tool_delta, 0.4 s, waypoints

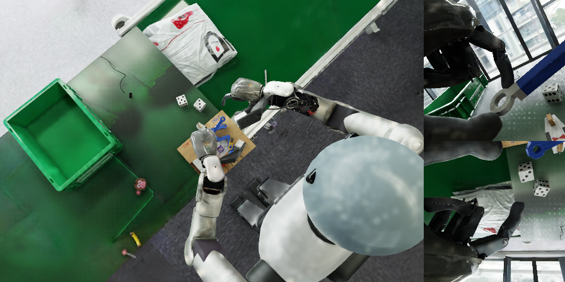R 65 977 298, -44 86 -26, -81 -25 54, 48, tips 95 92 104, 39 156 136, 15 103 70, -4 109 76, -20 105 68. L -18 1052 201, -25 92 30, 16 35 -92, 25, tips 94 -107 96, 40 -141 133, 15 -102 70, -3 -112 70, -17 -107 70. Camera 1236, -1 98 18, 100 1 0

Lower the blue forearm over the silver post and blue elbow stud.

R502499527500499500505t500500500i500500500 L500499499500500500475t500501500i500500500m500500500
